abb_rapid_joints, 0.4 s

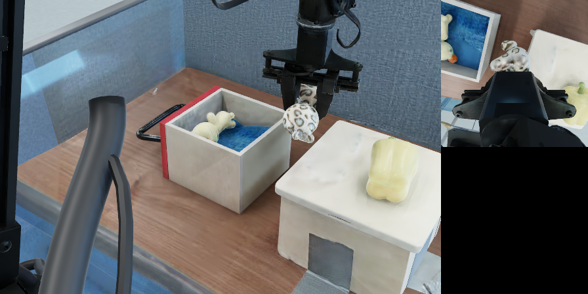R joints -7 15 -1 2 73 -28, 350 -46 147, 2 0 -100, 33 -94 0, 26. Camera -100 -286 449, 64 51 -58, 62 -78 0
MoveAbsJ [-7.0,15.1,-0.8,2.4,73.3,-27.6], vmax, fine, tool0;
g_MoveTo 25.9;

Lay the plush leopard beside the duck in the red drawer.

MoveAbsJ [1.8,16.8,1.6,2.3,69.3,-14.2], vmax, fine, tool0;
g_MoveTo 0.0;
